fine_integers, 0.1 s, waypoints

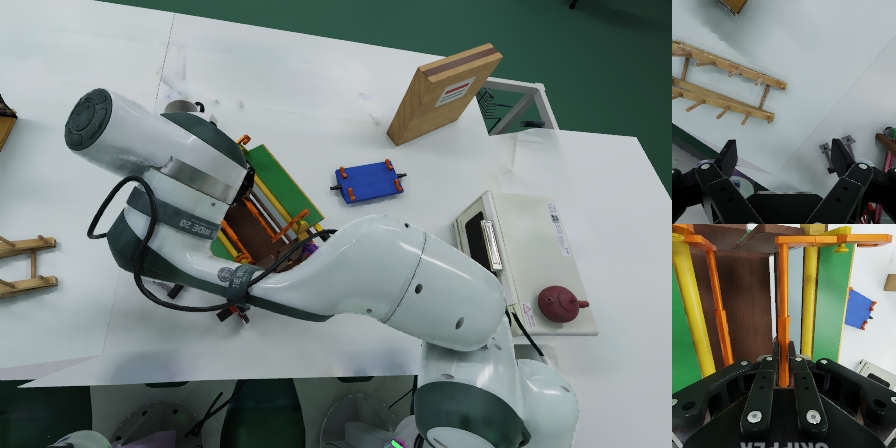R 488 72 258, 26 -38 -89, 54 -70 46, 11. L 470 520 353, 0 0 -100, 63 -78 0, 85. Camera 150 11 868, 43 -18 -89, -2 -98 19
48803,7226,25845,25341,8567,1821,1108,46962,52006,35346,-29616,-10426,-27,8508

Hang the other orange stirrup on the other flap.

48892,7520,25969,25261,8584,2237,0,46933,52011,35335,-29653,-10364,-30,8512
